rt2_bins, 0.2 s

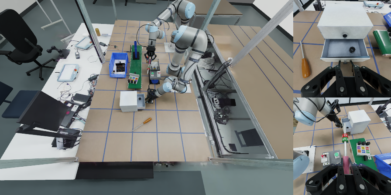R 397 284 265, 7 50 -87, 99 -14 0, 21. L 425 654 87, 58 4 -82, 7 -100 0, 35. Camera 461 1142 1032, -4 -49 -87, -100 0 5

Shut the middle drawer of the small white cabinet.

0 128 128 128 128 128 128 254 133 128 128 128 125 128 154
